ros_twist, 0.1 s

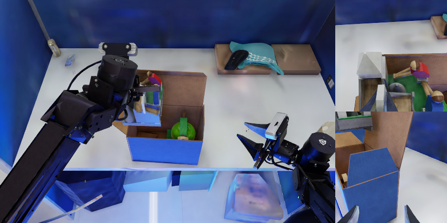R 360 -233 214, 63 78 -7, 78 -62 4, 42. L 432 74 365, 83 -13 -54, -12 -99 4, 6. Camera -6 3 854, 57 -3 -82, -6 -100 0

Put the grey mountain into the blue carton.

right_twist: {linear: {x: 0.000, y: 0.000, z: 0.000}, angular: {x: -0.01, y: -0.02, z: 0.03}}
right_gripper: {position: 0.042}
left_twist: {linear: {x: 0.000, y: -0.028, z: -0.031}, angular: {x: -0.03, y: 0.01, z: 0.00}}
left_gripper: {position: 0.000}
